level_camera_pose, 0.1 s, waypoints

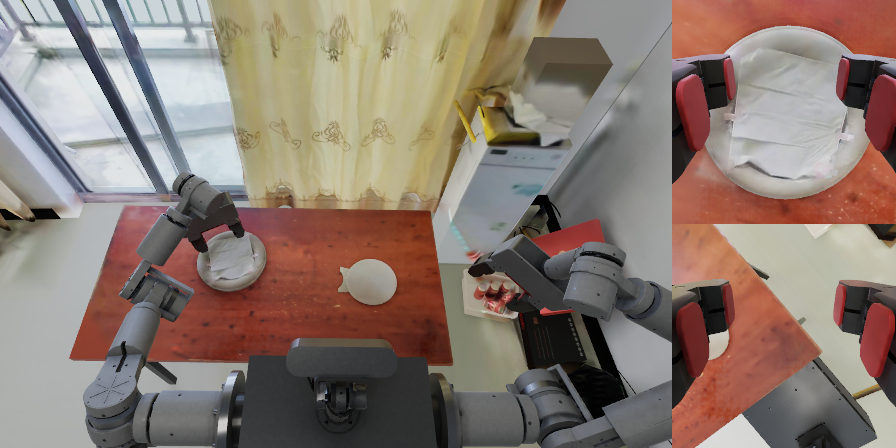R 450 1003 477, 0 95 32, 72 22 -66, 106. L -368 1223 749, -4 97 25, 92 -6 38, 106. Camera 1295, 2 83 56, 100 -2 0
R613751369500595532572522434106 L408806437496597525592494538106

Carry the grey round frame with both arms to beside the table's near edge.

L402809454483592534591502542106
